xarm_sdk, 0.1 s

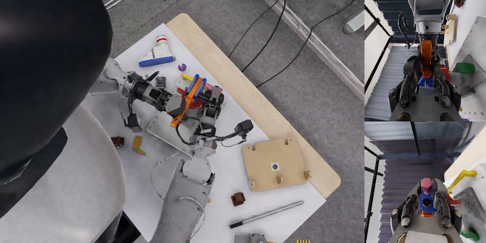R 448 17 143, 82 57 0, -1 2 -100, 25. L 332 36 143, 34 -94 9, 4 -9 -100, 19. Camera 142 -192 1115, 17 20 -96, 76 -65 0
right.set_servo_cartesian([448.0, 16.7, 143.4, -89.9, 1.2, -55.5])
right.set_gripper_position(178)
left.set_servo_cartesian([331.6, 36.4, 142.8, -84.7, 0.2, -160.0])
left.set_gripper_position(135)

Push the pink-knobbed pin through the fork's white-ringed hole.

right.set_servo_cartesian([447.1, 18.6, 144.1, -89.7, 0.7, -55.5])
right.set_gripper_position(0)
left.set_servo_cartesian([331.5, 36.4, 142.8, -84.7, 0.2, -159.9])
left.set_gripper_position(87)
